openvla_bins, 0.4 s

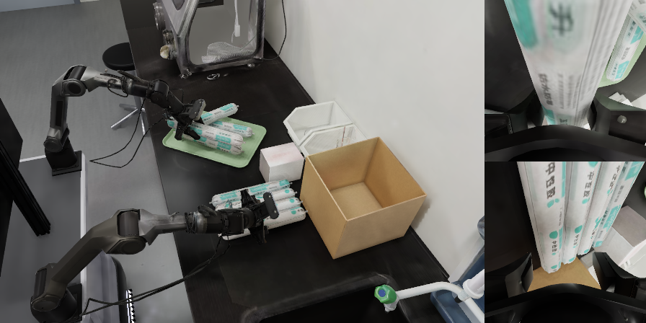R 59 168 1181, 39 4 92, -31 -94 17, 67. L -159 -113 1395, 51 53 68, 32 -85 42, 40. Camera 1039, 0 -71 -70

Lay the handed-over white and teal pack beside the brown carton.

107 104 116 125 117 99 196 124 133 115 145 153 150 77
